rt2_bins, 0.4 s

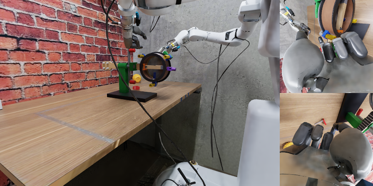R 556 -240 210, -8 56 -82, -90 32 31, 0, tips -52 -162 219, -56 -166 222, -30 -140 134, -6 -137 139, 10 -146 127. L 505 25 325, -43 -86 -28, 47 5 -88, 39, tips -62 146 219, -61 196 219, -28 153 120, -7 157 116, 12 161 110. Camera 28 820 242, 52 -83 -22, -85 -53 0

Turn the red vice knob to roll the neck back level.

0 128 128 128 128 128 128 255 128 128 128 128 128 128 128 128 128 128 128 128 128 128 128 147 147 122 126 158 177 143 128 128 128 128 128 128 128 128 128 128 128 128 128 128 128
